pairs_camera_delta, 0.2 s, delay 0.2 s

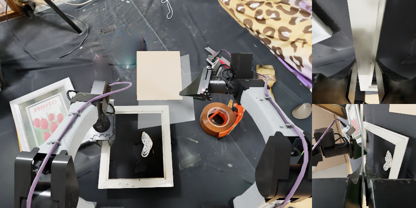R 96 -40 722, -87 -10 48, 41 38 83, 2. L -184 142 774, -2 45 89, 100 -2 4, 31. Camera 827, 0 -40 -91

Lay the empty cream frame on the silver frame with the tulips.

R: position x=+0 y=+0 z=+0 rotation rx=+0.0 ry=+0.0 rz=-0.1 grip=-2 | L: position x=+2 y=-8 z=-14 rotation rx=+2.4 ry=+0.9 rz=-0.4 grip=-24
